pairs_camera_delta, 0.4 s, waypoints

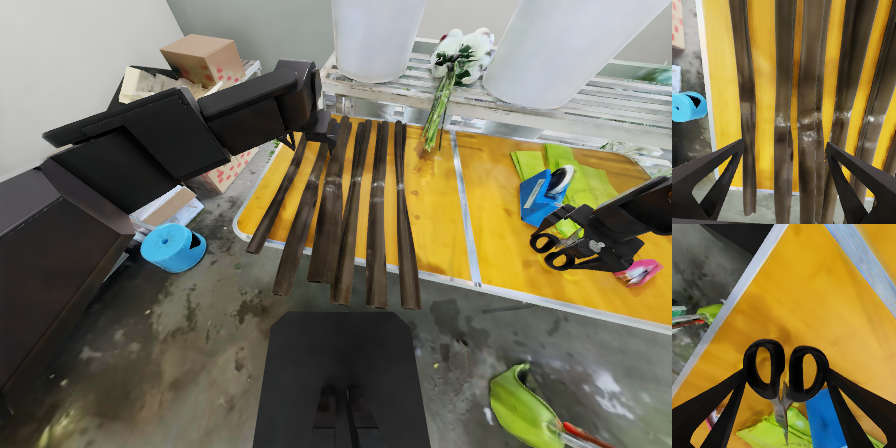R 499 56 427, -6 54 84, -48 -75 45, 88. L -63 -201 501, 3 35 94, 98 15 -9, 99. Base. Camera 456, 0 -50 -86

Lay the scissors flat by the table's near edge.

R: position x=-68 y=-3 z=-1 rotation rx=+0.5 ry=+3.4 rz=+8.4 grip=-41 | L: position x=+4 y=-1 z=-1 rotation rx=+0.0 ry=+0.1 rz=+0.3 | base forward=+0 left=+0 turn_left=+0.0
